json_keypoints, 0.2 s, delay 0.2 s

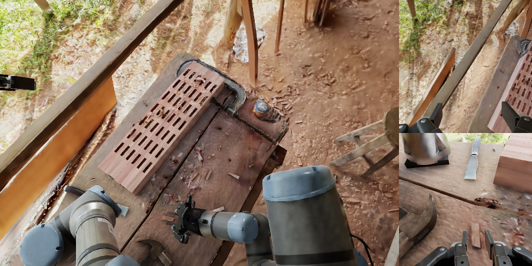R 109 83 29, 8 70 -71, 99 -12 0, 31. L 371 467 413, 45 -1 -89, 2 -100 2, 88. Camera 41 0 1004, 37 1 -93, 7 -100 2
{"right": {"points": [99.4, -0.8, 114.7, 84.1, 86.2, 29.6, 134.3, 80.1, 29.4]}, "left": {"points": [316.2, 468.3, 520.4, 371.7, 413.5, 414.5, 369.4, 521.0, 412.3]}}

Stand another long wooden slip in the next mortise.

{"right": {"points": [99.5, 0.3, 110.2, 84.3, 87.1, 25.0, 134.3, 81.1, 24.8]}}
